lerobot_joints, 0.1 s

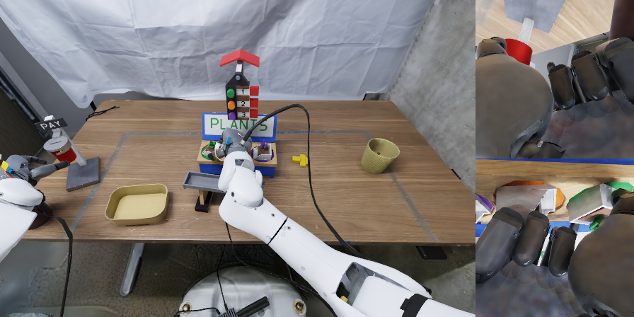R joints -42 -3 -51 -95 -53 -54 3, 572 106 90, 27 35 -90, -88 47 -8, 49, tips -75 -136 221, -75 -199 222, -31 -144 124, -10 -148 122, 4 -150 110. L joints 80 35 -16 -119 6 53 14, 460 578 122, 64 -8 -77, 8 100 -4, 66, tips -61 124 229, -59 202 230, -23 143 133, -4 147 129, 10 155 118. Camera 42 15 612, 69 3 -73, 3 -100 -1
{"right_j1.pos": -42.4, "right_j2.pos": -2.9, "right_j3.pos": -50.6, "right_j4.pos": -94.6, "right_j5.pos": -52.6, "right_j6.pos": -54.2, "right_j7.pos": 2.7, "right_grip.pos": 52, "right_thumb_x.pos": -74.7, "right_thumb_y.pos": -136.3, "right_thumb_z.pos": 220.8, "right_index_x.pos": -74.9, "right_index_y.pos": -199.2, "right_index_z.pos": 222.1, "right_middle_x.pos": -31.4, "right_middle_y.pos": -144.0, "right_middle_z.pos": 123.8, "right_ring_x.pos": -9.9, "right_ring_y.pos": -148.0, "right_ring_z.pos": 121.6, "right_little_x.pos": 4.5, "right_little_y.pos": -149.5, "right_little_z.pos": 110.3, "left_j1.pos": 79.8, "left_j2.pos": 35.2, "left_j3.pos": -15.6, "left_j4.pos": -118.5, "left_j5.pos": 6.1, "left_j6.pos": 52.7, "left_j7.pos": 14.4, "left_grip.pos": 70, "left_thumb_x.pos": -60.8, "left_thumb_y.pos": 124.2, "left_thumb_z.pos": 228.6, "left_index_x.pos": -58.8, "left_index_y.pos": 201.8, "left_index_z.pos": 230.0, "left_middle_x.pos": -22.8, "left_middle_y.pos": 143.4, "left_middle_z.pos": 133.0, "left_ring_x.pos": -3.7, "left_ring_y.pos": 147.4, "left_ring_z.pos": 129.4, "left_little_x.pos": 10.5, "left_little_y.pos": 154.5, "left_little_z.pos": 117.6}

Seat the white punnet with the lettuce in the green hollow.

{"right_j1.pos": -42.4, "right_j2.pos": -2.9, "right_j3.pos": -50.6, "right_j4.pos": -94.6, "right_j5.pos": -52.6, "right_j6.pos": -54.2, "right_j7.pos": 2.7, "right_grip.pos": 33, "right_thumb_x.pos": -75.0, "right_thumb_y.pos": -135.5, "right_thumb_z.pos": 220.8, "right_index_x.pos": -74.8, "right_index_y.pos": -199.0, "right_index_z.pos": 222.1, "right_middle_x.pos": -31.4, "right_middle_y.pos": -143.9, "right_middle_z.pos": 124.0, "right_ring_x.pos": -9.9, "right_ring_y.pos": -148.0, "right_ring_z.pos": 121.6, "right_little_x.pos": 4.5, "right_little_y.pos": -149.5, "right_little_z.pos": 110.3, "left_j1.pos": 79.0, "left_j2.pos": 35.5, "left_j3.pos": -14.8, "left_j4.pos": -117.2, "left_j5.pos": 6.1, "left_j6.pos": 52.2, "left_j7.pos": 14.5, "left_grip.pos": 73, "left_thumb_x.pos": -60.5, "left_thumb_y.pos": 124.8, "left_thumb_z.pos": 228.6, "left_index_x.pos": -58.5, "left_index_y.pos": 201.0, "left_index_z.pos": 230.0, "left_middle_x.pos": -22.8, "left_middle_y.pos": 143.4, "left_middle_z.pos": 133.0, "left_ring_x.pos": -3.7, "left_ring_y.pos": 147.4, "left_ring_z.pos": 129.4, "left_little_x.pos": 10.5, "left_little_y.pos": 154.6, "left_little_z.pos": 117.5}
